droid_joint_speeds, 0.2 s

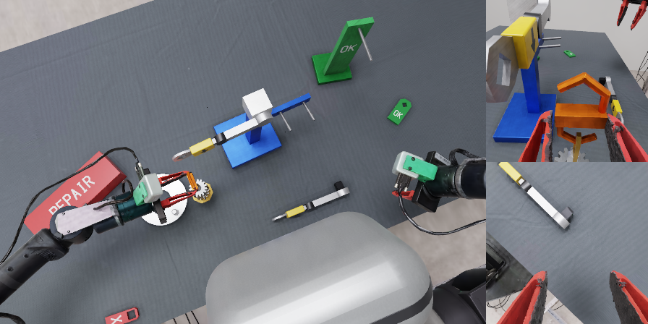R joints 34 75 -13 -16 -65 22, 183 -318 204, 28 26 -93, 69 -73 0, 41. L joints -17 123 -61 115 -25 -88, 352 93 217, 0 -98 -20, -100 -1 3, 36. Camera 204 34 919, 21 -9 -97, -39 -92 0

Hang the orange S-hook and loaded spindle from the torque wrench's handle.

[0.00, 0.00, 0.00, 0.00, 0.00, 0.00, 0.58, -0.04, 0.00, 0.06, 0.05, 0.20, -0.11, 1.00]
